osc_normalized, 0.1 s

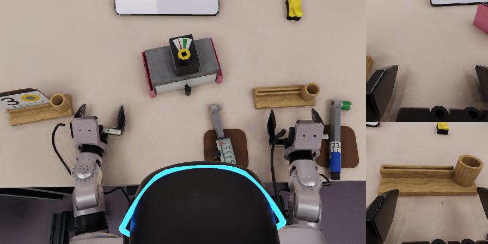R 271 -251 39, 96 -9 -25, -7 -99 12, 86. L 309 202 20, 96 -9 -25, -10 -99 -4, 86. Camera 62 15 671, 30 -1 -95, -4 -100 0

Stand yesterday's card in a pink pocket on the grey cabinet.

[0.000, 0.000, 0.000, 0.000, 0.000, 0.000, -0.98, 0.063, 0.047, 0.060, 0.038, -0.082, 0.100, -0.08]
